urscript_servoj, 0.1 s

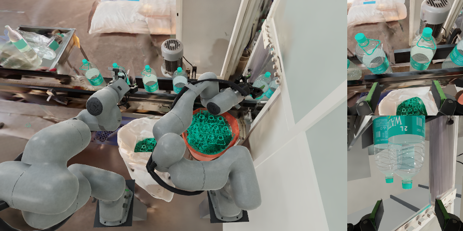R joints -89 -74 91 -139 144 187 120, 492 -485 358, 58 -80 -18, 81 59 2, 87. L joints -16 -29 4 -166 -8 191 10, 503 210 360, 80 -17 -58, -21 -98 0, 88. Camera -183 -24 1182, 50 -1 -86, -3 -100 -1
servoj([-1.5530, -1.2943, 1.5947, -2.4293, 2.5147, 3.2723, 2.0880]) # right
rq_move(1) # right
servoj([-0.2830, -0.5017, 0.0710, -2.8913, -0.1332, 3.3392, 0.1663]) # left
rq_move(0) # left

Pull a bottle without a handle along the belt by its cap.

servoj([-1.6389, -1.2883, 1.6019, -2.3627, 2.5019, 3.2945, 2.0907]) # right
rq_move(0) # right
servoj([-0.2830, -0.5017, 0.0708, -2.8913, -0.1324, 3.3389, 0.1625]) # left
